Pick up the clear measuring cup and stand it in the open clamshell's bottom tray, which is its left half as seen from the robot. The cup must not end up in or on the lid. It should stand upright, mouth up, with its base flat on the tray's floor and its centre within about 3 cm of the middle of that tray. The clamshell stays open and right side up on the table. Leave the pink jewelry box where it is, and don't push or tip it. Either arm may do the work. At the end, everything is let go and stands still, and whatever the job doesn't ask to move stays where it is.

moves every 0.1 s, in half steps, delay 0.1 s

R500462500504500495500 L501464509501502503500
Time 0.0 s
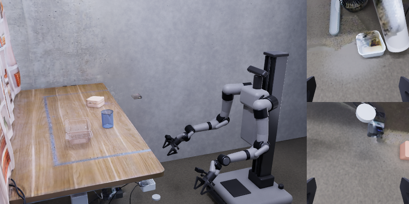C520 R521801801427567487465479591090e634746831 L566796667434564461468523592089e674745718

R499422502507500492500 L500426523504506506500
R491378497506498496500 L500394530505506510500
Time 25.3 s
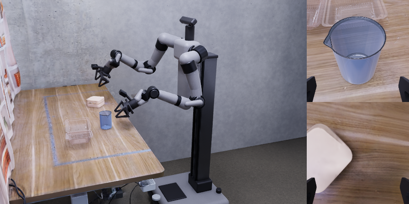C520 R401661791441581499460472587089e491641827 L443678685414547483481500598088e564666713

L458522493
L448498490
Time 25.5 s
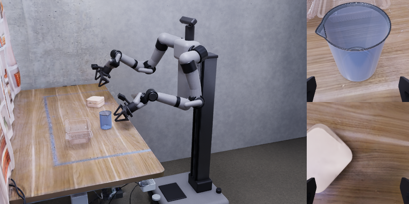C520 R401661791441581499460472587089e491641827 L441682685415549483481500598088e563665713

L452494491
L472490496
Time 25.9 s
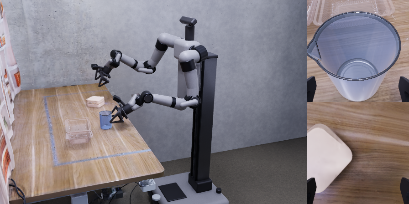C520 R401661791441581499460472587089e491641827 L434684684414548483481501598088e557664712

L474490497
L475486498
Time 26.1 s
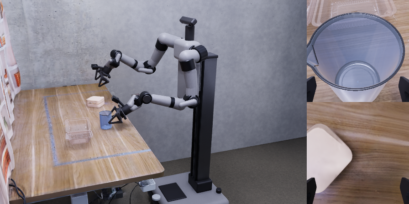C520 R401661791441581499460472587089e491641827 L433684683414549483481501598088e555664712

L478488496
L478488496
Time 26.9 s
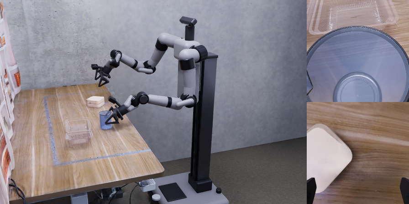C520 R401661791441581499460472587089e491641827 L429685683414548483481501598077e551663712

L494486500499500502481
L494488500
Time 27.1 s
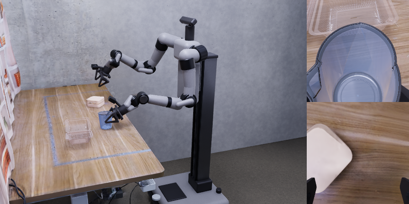C520 R401661791441581499460472587089e491641827 L428684683414548483481501598060e551663712

L496490501
L496492501
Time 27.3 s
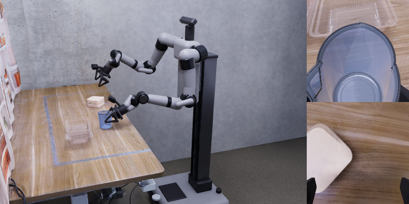C520 R401661791441581499460472587089e491641827 L428684683414548483481501598060e551663712

L498496499
hold
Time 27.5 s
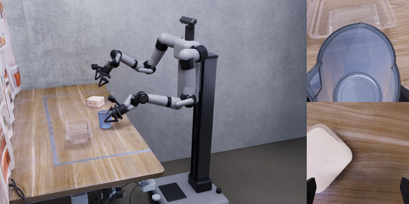C520 R401661791441581499460472587089e491641827 L428683683414547483481501598060e551662712

hold
hold
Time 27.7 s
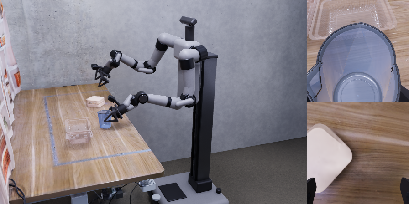C520 R401661791441581499460472587089e491641827 L428683683414547483481501598060e551662712

hold
L501484498
L501470496
L507444486502496501500
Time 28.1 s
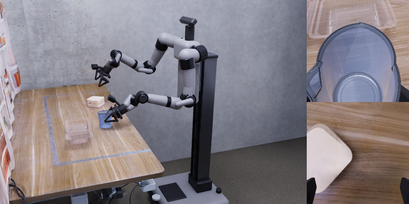C520 R401661791441581499460472587089e491641827 L428683683414548483481501598060e551662711

L511428474501492503500
L522428451499486504500
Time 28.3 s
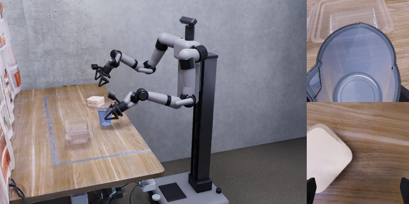C520 R401661791441581499460472587089e491641827 L429676681414549482480500598060e550662711

L530436441499484502500
L535454434500484500500
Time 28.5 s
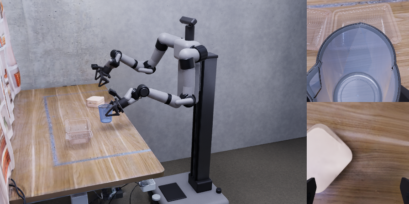C520 R401661791441581499460472587089e491641827 L432670675415548477474501597060e550662710

L533464438499484502500
L526476452499488502500
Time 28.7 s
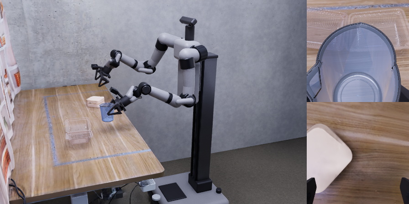C520 R401661791441581499460472587089e491641827 L435666669417548473469501595060e550662710

L525486460502490501500
L524490464502492501500
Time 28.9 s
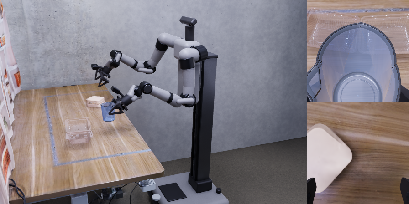C520 R401661791441581499460472587089e491641827 L437665665417548470466501594060e550662709

L521490465500492500500
L518492474
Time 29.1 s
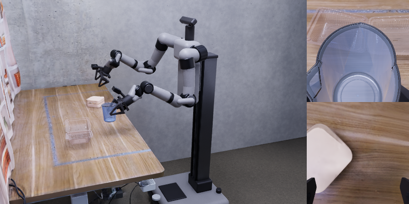C520 R401661791441581499460472587089e491641827 L438664662418547467463501593060e550662709

L512494483
L512494485499498502500e502502505
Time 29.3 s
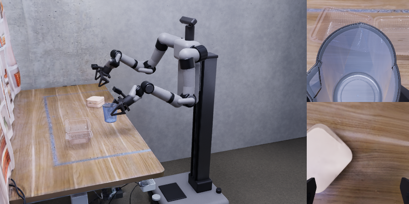C520 R401661791441581499460472587089e491641827 L440664659419548466462501592060e550661709

L510496489502498501500e502502507
L512494483500496500500
